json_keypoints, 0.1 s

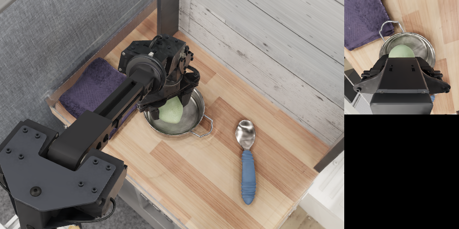R 311 93 44, -4 -2 -100, 94 -35 -3, 43. Camera 88 -114 763, 28 25 -93, 67 -75 0
{"arm": {"points": [315.8, 95.9, 164.1, 281.5, 104.4, 45.2, 340.5, 82.5, 43.2]}}

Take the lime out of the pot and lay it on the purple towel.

{"arm": {"points": [304.4, 117.4, 195.1, 276.5, 124.0, 75.2, 331.1, 108.3, 75.1]}}
